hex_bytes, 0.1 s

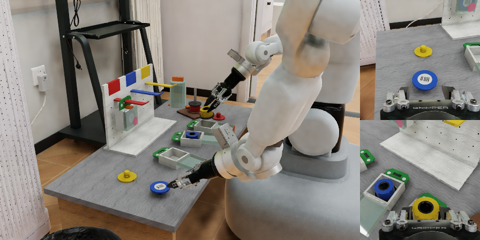R 109 514 1361, -67 73 -14, -23 -3 97, 49. L -11 545 864, -64 57 51, 62 0 78, 58. Camera 877, 0 38 92, 100 0 0

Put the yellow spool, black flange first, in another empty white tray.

7F47D98108107F5805A6480B7FC8037FD80780A6F9
